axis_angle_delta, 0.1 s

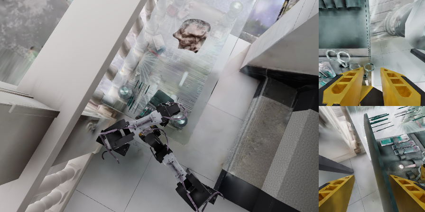R 178 160 15, 29 67 -68, 92 -39 1, 66. L 274 108 16, -8 0 -100, -20 -98 1, 30. Camera 226 88 1043, 12 6 -99, 46 -89 0

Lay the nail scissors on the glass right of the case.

right position: -0.8 -1.7 -2.3; rotation: -0.82 0.57 -0.07 2.9; gripper: 6.6
left position: 1.9 0.3 0.1; rotation: 0.20 -0.68 0.71 2.1; gripper: 3.2
